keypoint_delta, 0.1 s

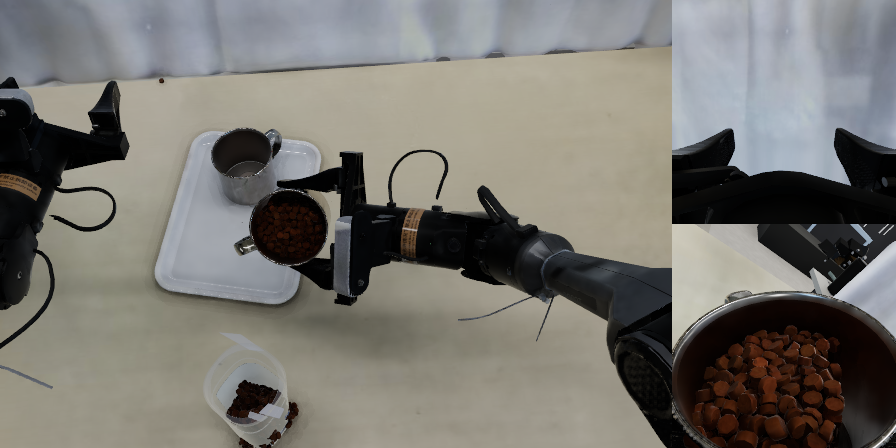R -51 643 350, -92 29 28, 3 -63 77, 79. L -281 530 439, 4 17 98, -100 0 4, 99. Camera 820, 0 88 48, 100 0 0

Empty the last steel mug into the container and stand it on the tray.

R481477482500474522488516449 L500500500496500500505500499
